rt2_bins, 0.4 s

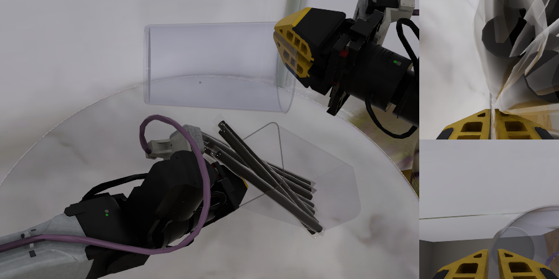R 227 -85 457, 68 74 -1, -4 2 -100, 7. L 195 -34 194, 55 -66 -51, -7 -65 76, 2. Camera -183 52 897, 54 -7 -84, -13 -99 0

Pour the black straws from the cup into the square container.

0 130 100 136 71 129 142 255 141 159 123 157 125 127 255
